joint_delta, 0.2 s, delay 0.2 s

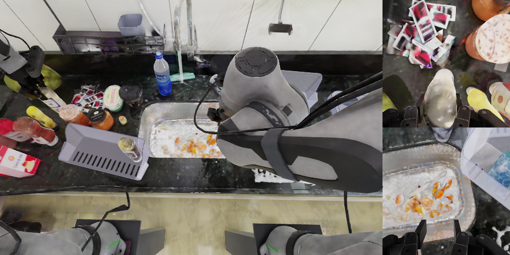R joints 16 -12 13 -157 -10 154 47, 391 -113 310, 21 -3 -98, -17 -99 -1, 44. L joints -5 25 37 -113 -19 132 119, 529 614 296, 0 0 -100, -98 -22 0, 44. Camera 74 -3 863, 47 2 -88, 2 -100 -1

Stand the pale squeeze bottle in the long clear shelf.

R500500500500500500500501 L459378532497595412441460
